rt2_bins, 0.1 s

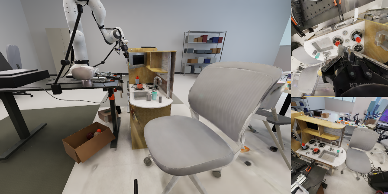R 454 141 388, 31 -10 -95, 28 96 -1, 24. Camera 503 -1257 468, 9 93 -35, 100 -10 0

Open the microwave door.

0 126 131 128 128 128 127 255
